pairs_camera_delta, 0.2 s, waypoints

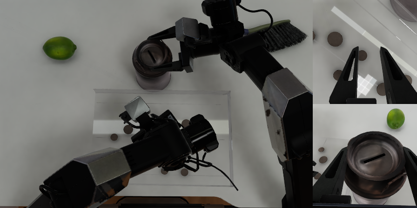R -4 -116 775, -96 16 24, -10 -97 24, 70. L -20 42 834, -27 -32 91, 80 -60 3, 30. Camera 876, -1 -25 -97

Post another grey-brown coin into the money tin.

R: position x=+0 y=+0 z=+0 grip=-11 | L: position x=+2 y=+9 z=+9 rotation rx=+0.9 ry=-3.2 rz=+3.3 grip=+1
